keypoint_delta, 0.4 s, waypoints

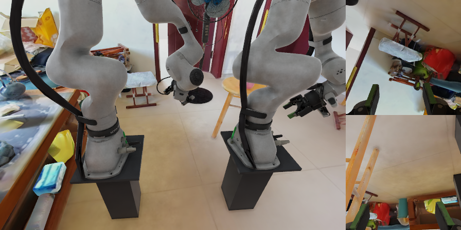R 630 509 765, -62 77 18, -28 1 -96, 91. L -13 427 913, -32 51 80, -76 35 -54, 64. Camera 847, 0 57 82, 100 0 0

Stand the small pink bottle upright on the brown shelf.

R500500500499500496501499504 L595443503572484555597505481
